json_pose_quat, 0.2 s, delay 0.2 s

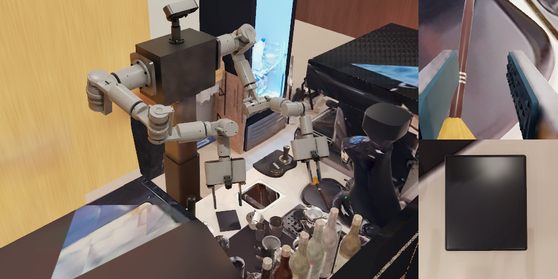R 505 -166 90, 36 -23 -90, -54 -84 0, 94. L 637 239 76, 58 -33 -74, -49 -87 0, 30. Base. Camera 1408 -1080 1282, -61 55 -56, 67 74 0
{"right": {"position": [0.505, -0.166, 0.090], "rotation": [0.059, 0.936, -0.274, 0.211], "gripper": 0.094}, "left": {"position": [0.637, 0.239, 0.076], "rotation": [0.094, 0.903, -0.238, 0.346], "gripper": 0.030}, "base": [0.000, 0.000, 0.000]}

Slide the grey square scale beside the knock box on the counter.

{"right": {"position": [0.505, -0.168, 0.080], "rotation": [0.064, 0.936, -0.276, 0.207]}, "left": {"rotation": [0.095, 0.902, -0.238, 0.347]}}
